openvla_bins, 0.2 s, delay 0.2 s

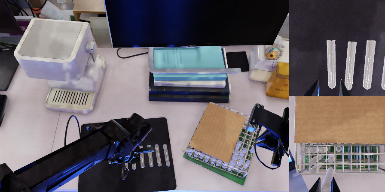R 314 125 758, -37 35 86, 44 -75 49, 10. L -60 186 852, -1 33 94, 99 -10 5, 21. Camera 866, -4 -54 -84

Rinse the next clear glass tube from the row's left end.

128 130 132 128 128 128 12 128 128 128 128 128 128 59
